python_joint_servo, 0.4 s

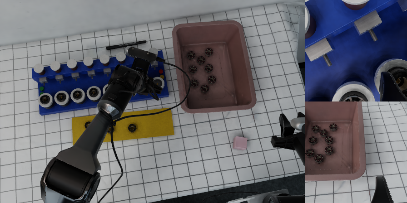R joints -10 32 -32 3 39 -4, 209 -330 234, 82 -12 -56, -13 -99 1, 37. L joints -35 126 -105 1 53 -4, 432 4 83, 29 -19 -94, -54 -84 0, 25. Camera 99 40 953, 29 -6 -95, -21 -98 0
right.servo_j([-0.175, 0.560, -0.558, 0.056, 0.675, -0.063])
right.gripper.move(0.037)
left.servo_j([-0.608, 2.196, -1.839, 0.024, 0.932, -0.072])
left.gripper.move(0.025)

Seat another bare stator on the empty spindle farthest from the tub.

right.gripper.move(0.038)
left.servo_j([-0.605, 2.196, -1.841, 0.016, 0.943, -0.066])
left.gripper.move(0.040)
